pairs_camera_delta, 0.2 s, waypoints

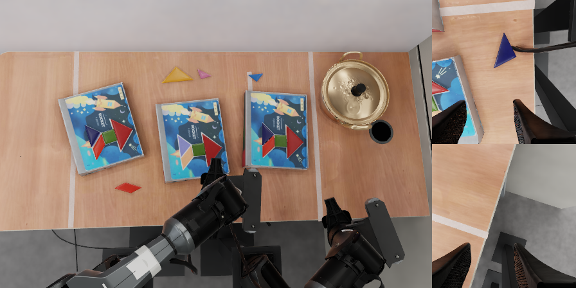R 266 188 739, 23 8 97, 31 94 -15, 42. L -9 117 754, -9 13 99, -5 99 -13, 48. Camera 853, 7 -19 -98

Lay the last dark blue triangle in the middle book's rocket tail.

R: position x=+38 y=+19 z=-4 rotation rx=+1.0 ry=+2.4 rz=-2.9 grip=+1 | L: position x=+35 y=+24 z=+39 rotation rx=-4.5 ry=+2.1 rz=+14.6 grip=-1
